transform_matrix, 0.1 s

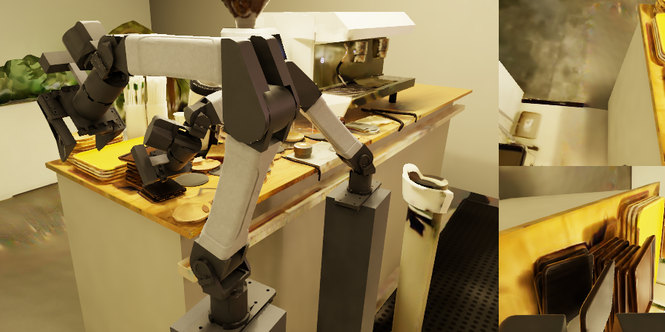R 402 18 83, 76 -15 -64, 61 -18 77, 7. L 341 311 233, 77 0 -64, 0 -100 0, 74. Camera -338 736 481, 53 -77 -36, -82 -57 0
right matrix: 0.231 0.611 0.757 0.402 0.972 -0.177 -0.154 0.018 0.040 0.771 -0.635 0.083; gripper: 0.007
left matrix: 0.639 0.001 0.769 0.341 0.003 -1.000 -0.001 0.311 0.769 0.003 -0.639 0.233; gripper: 0.074

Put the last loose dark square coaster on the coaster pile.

right matrix: 0.271 0.613 0.742 0.407 0.963 -0.168 -0.213 0.025 -0.006 0.772 -0.636 0.066; gripper: 0.000
left matrix: 0.640 0.001 0.769 0.341 0.003 -1.000 -0.001 0.311 0.769 0.003 -0.640 0.233
